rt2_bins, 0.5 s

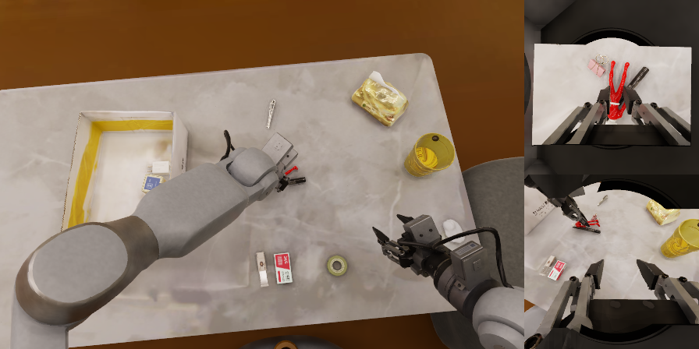R 418 -238 160, 63 25 -73, 35 -94 -2, 60. L 589 -32 24, 25 -26 -93, -73 -69 0, 24. Camera 317 37 955, 29 -3 -96, -10 -100 0

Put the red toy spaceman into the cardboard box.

0 128 128 128 128 128 128 96 119 129 148 128 128 128 231
